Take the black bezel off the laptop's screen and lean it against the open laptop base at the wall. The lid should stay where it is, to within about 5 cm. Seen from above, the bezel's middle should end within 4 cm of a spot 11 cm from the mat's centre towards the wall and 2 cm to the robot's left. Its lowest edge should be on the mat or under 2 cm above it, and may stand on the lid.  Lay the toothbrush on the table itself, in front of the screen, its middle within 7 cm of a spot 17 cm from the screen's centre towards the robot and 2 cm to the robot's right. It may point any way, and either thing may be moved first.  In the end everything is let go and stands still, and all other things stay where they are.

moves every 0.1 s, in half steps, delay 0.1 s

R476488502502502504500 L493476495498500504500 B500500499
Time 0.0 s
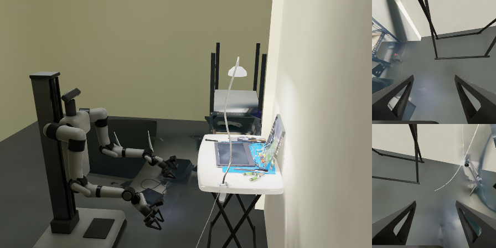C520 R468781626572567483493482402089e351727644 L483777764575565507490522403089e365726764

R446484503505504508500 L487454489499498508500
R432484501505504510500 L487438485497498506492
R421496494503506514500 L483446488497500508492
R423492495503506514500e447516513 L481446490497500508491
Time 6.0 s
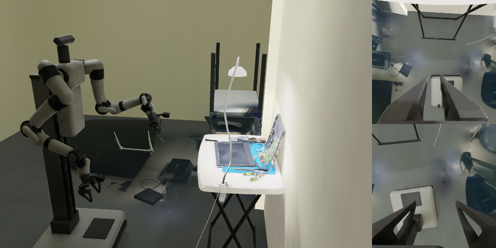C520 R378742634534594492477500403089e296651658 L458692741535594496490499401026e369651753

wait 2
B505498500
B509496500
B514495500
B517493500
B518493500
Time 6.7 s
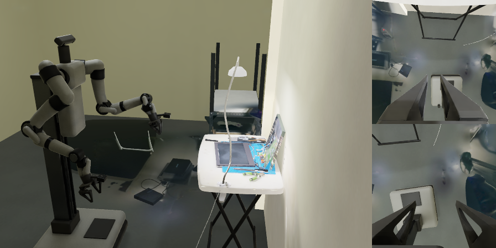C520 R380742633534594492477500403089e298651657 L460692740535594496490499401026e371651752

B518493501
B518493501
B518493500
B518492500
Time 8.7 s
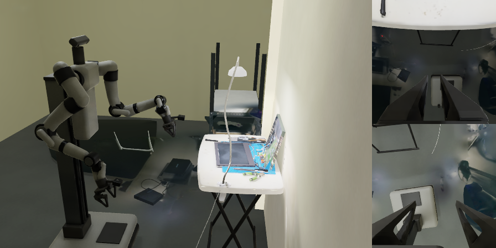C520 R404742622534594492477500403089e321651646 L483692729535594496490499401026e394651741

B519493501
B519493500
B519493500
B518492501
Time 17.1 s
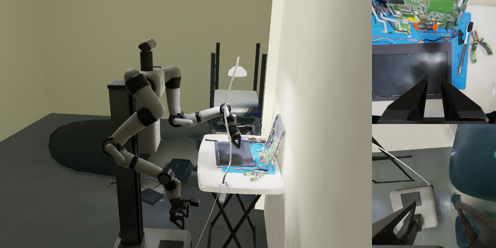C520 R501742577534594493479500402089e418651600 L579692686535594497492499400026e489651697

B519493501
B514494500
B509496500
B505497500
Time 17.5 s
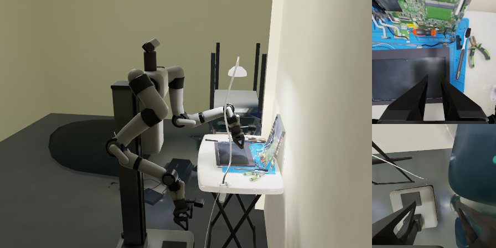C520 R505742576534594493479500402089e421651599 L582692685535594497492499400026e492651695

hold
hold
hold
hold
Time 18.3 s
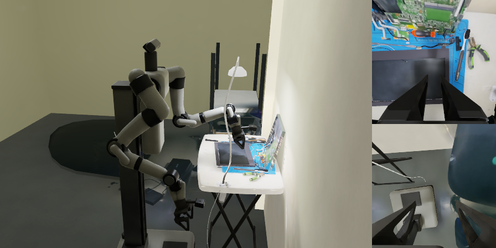C520 R505742576534594493479500402089e422651598 L582692685535594497492499400026e492651695

hold
hold
hold
hold
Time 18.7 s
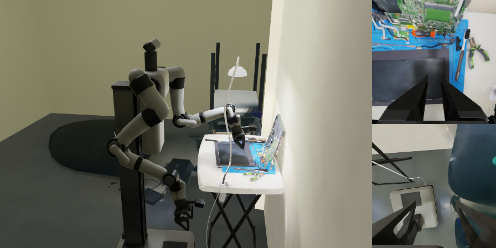C520 R505742576534594493479500402089e422651598 L582692685535594497492499400026e492651695

hold
hold
hold
hold
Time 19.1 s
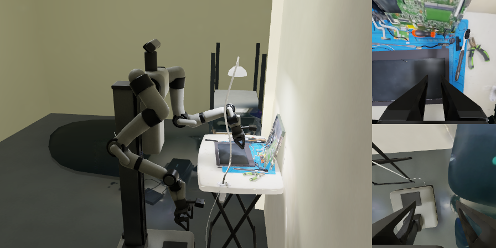C520 R505742576534594493479500402089e422651598 L582692685535594497492499400026e492651695

hold
hold
hold
hold
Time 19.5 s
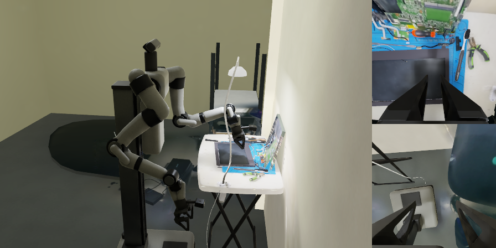C520 R505742576534594493479500402089e422651598 L582692685535594497492499400026e492651695

hold
hold
hold
hold
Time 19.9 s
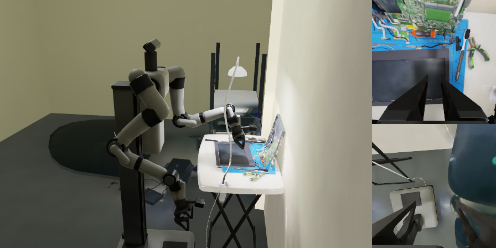C520 R505742576534594493479500402089e422651598 L582692685535594497492499400026e492651695

hold
hold
hold
hold
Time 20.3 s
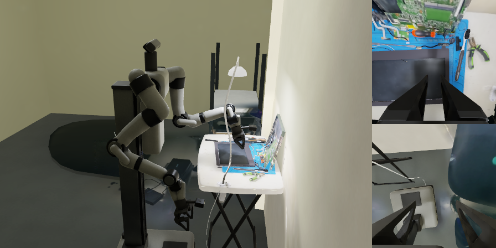C520 R505742576534594493479500402089e422651598 L582692685535594497492499400026e493651695

hold
hold
L504514476501504508500
L510530449503510514500
L512522449501510510500
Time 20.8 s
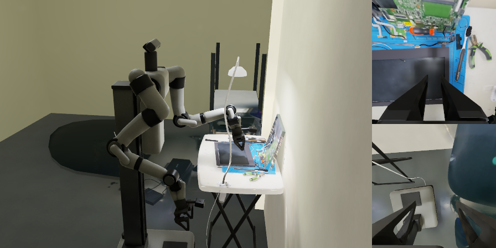C520 R505742576534594493479500402089e422651598 L582697681528596497489500401026e495649693

L519514453500508506500
L518524451503508510500e537478463
L513522453503508510500e531480464
L512516449499508508500
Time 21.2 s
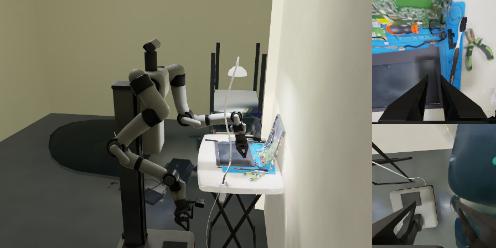C520 R505742576534594493479500402089e422651598 L584702672521598497484501401026e501646689

L515516459500508506500
L513518465500506506500
L512508469498506504500
L510506477e514486475
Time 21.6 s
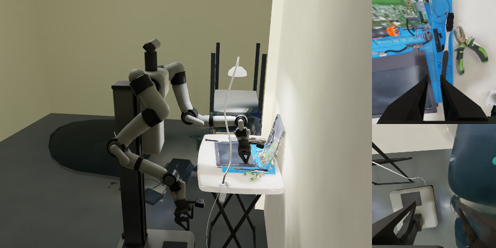C520 R505742576534594493479500402089e422651598 L586707665516599497479501402026e506642684

L509508481500504502500e510490473
L504510478
L503510482
L509504489500502500500
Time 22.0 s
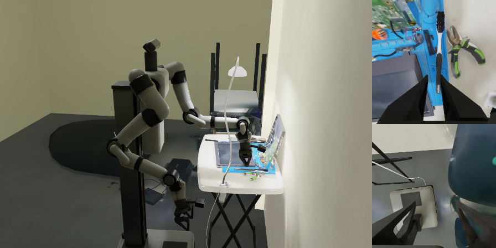C520 R505742576534594493479500402089e422651598 L586710662514599497477500403026e509640681

L509504489
L507504489500502502500
L505502490
L508498495
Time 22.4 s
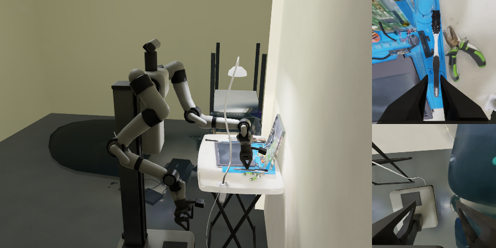C520 R505742576534594493479500402089e422651598 L586711660512599497476501403026e510639680

L508494499
L504494500
L504496500
L502496500
L504496500
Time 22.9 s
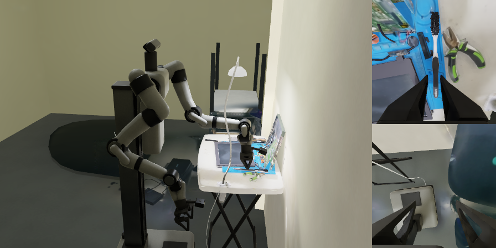C520 R505742576534594493479500402089e422651598 L586711660512599497476500403026e510638680

L502496500
L502496500
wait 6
L498504500500498500500
L494508502498496498500
L494510502
L488516503
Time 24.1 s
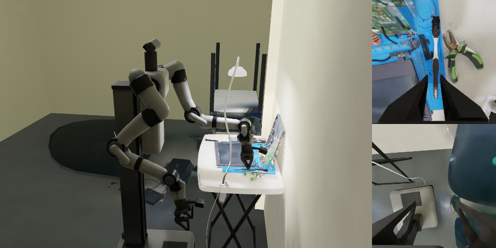C520 R505742576534594493479500402089e422651598 L587711660514599496477499403026e510639679

L490514503
L494514502
L494514502
L492516505
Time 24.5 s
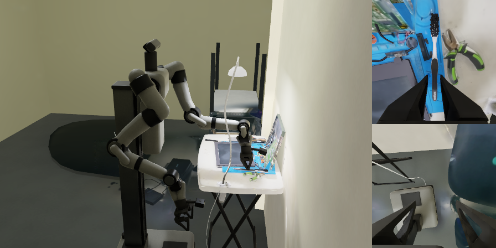C520 R505742576534594493479500402089e422651598 L587713660515599495477499403026e509639679

L496512504
L494514504e499500490
L496512504e499498490
L496510496
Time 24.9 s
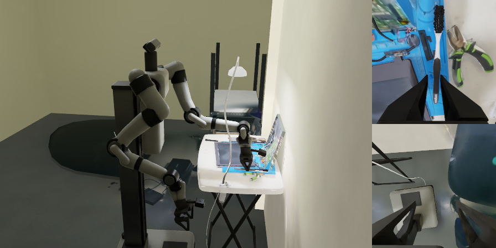C520 R505742576534594493479500402089e422651598 L587715662515599497478501403026e509639679

L491514493
L490516497
L492516497
L500500500500500500500
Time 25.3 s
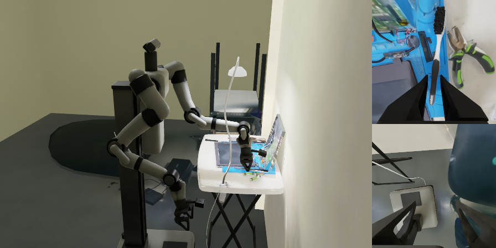C520 R505742576534594493480500402089e422651598 L587715661515599497478500403026e510639678

L500500500
hold
L496502500
L496502500
L496502500
L496502500
L496502500
L496502500
hold
L498500500500500500474
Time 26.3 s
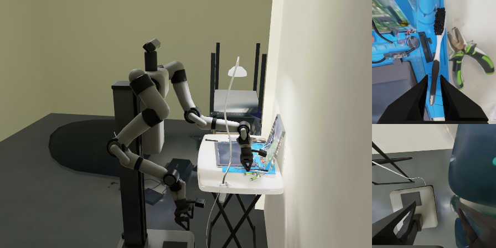C520 R505742576534594493480500402089e422651598 L587715661515599497478500402020e510639678

L498502500500500500474
L498502498500500502487
L498500498500500502488
L498500500500500500488
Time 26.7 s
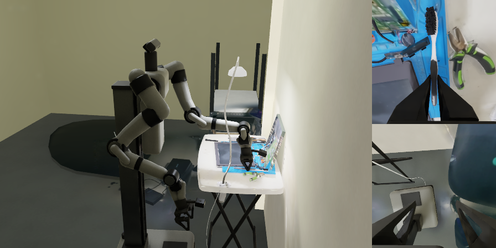C520 R505742576534594493480500402089e422651598 L587715661515599497478501402013e510639678

hold
hold
hold
hold
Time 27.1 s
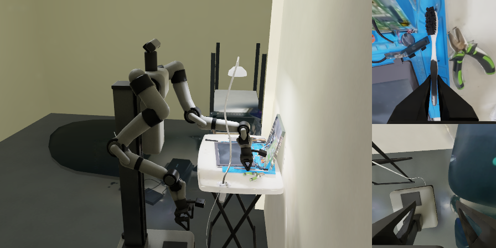C520 R505742576534594493480500402089e422651598 L587715661515599497478501402013e509639680

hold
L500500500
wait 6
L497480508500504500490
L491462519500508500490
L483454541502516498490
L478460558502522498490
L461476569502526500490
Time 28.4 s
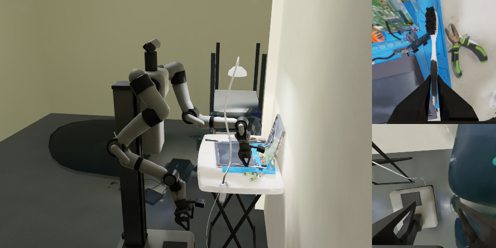C520 R505742576534594493480500402089e422651598 L582708667515599493465499406012e505642692

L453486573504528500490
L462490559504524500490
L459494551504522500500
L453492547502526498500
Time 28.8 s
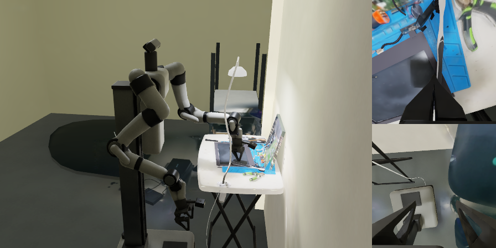C520 R505742576534594493480500402089e422651598 L573708677512599492449499414000e500642707

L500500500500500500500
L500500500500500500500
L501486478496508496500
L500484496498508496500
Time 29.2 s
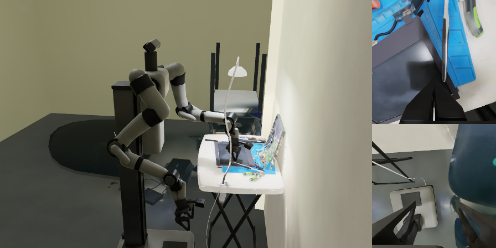C520 R505742576534594493480500402089e422651598 L570709677511599490446498416000e498641711

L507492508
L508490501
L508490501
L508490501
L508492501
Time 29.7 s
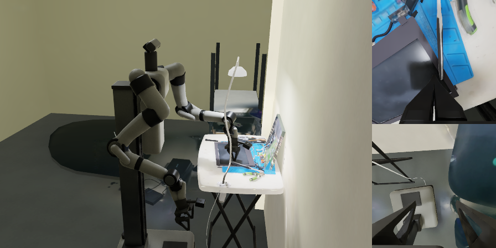C520 R505742576534594493480500402089e422651598 L570709678511599491446498416000e497641712

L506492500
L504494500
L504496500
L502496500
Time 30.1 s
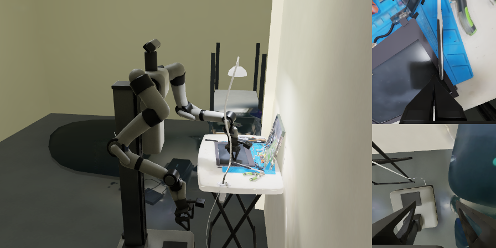C520 R505742576534594493480500402089e422651598 L571708677512599490446498416000e499640711

hold
L525494482500498500515
L548492465502498500515
L546490463500500500512
L542490461500500498507
L534502468502498500506
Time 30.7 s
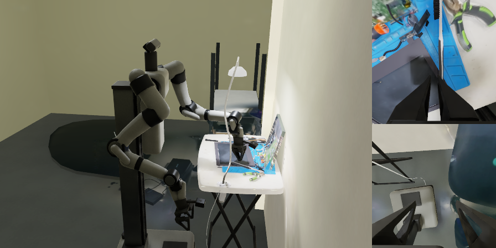C520 R505742576534594493480500402089e422651598 L580707672512599491448499414018e506638705

L530504472
L522498474500498500500
L521498483502498498500
L515506485504498500500e521484481
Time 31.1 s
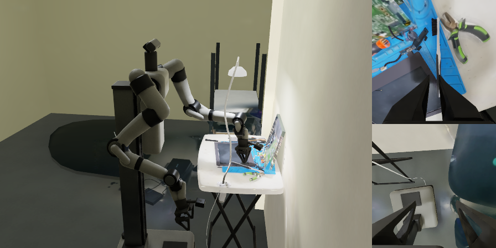C520 R505742576534594493480500402089e422651598 L584707668512599492449499414019e510635699

L515504489504496500500e521480483
L515498487
L513500483
L509504485500498500500
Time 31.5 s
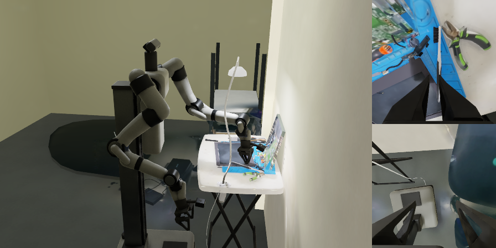C520 R505742576534594493480500402089e422651598 L587708666513599493451500413019e513633697

L509504489
L509502489
L506500496
hold
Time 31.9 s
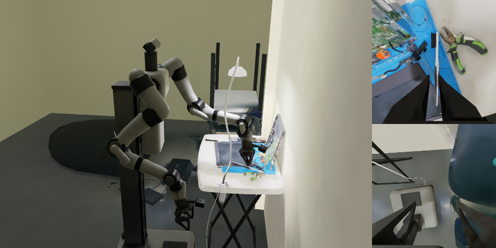C520 R505742576534594493480500402089e422651598 L589708664513599493451500413019e515632694

hold
hold
hold
hold
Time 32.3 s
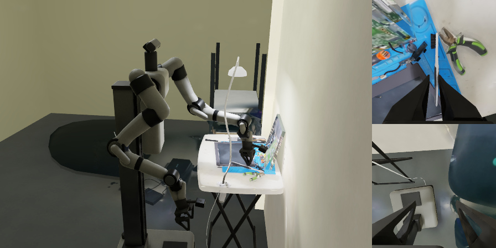C520 R505742576534594493480500402089e422651598 L589708664513599493451500413019e515632694

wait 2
L498504498502498500505
L496508494502498500505
L495510490
L491516493
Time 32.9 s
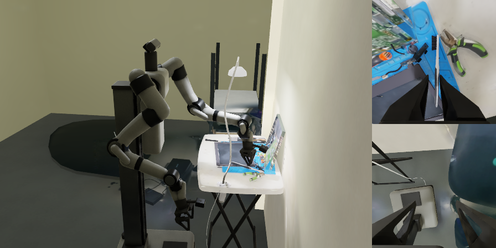C520 R505742576534594493480500402089e422651598 L589709663514599494452501412023e515632693

L492518497
L492512499
L494512498
L496514500e506490502
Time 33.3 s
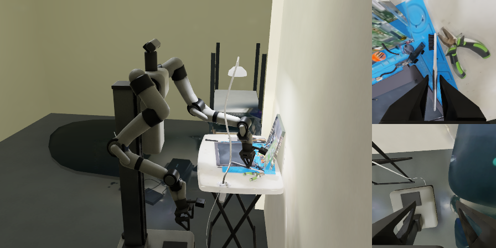C520 R505742576534594493480500402089e422651598 L589712663514599494452501412023e515632692

L496516500e508488501
L500510500
L502510500
L498514500
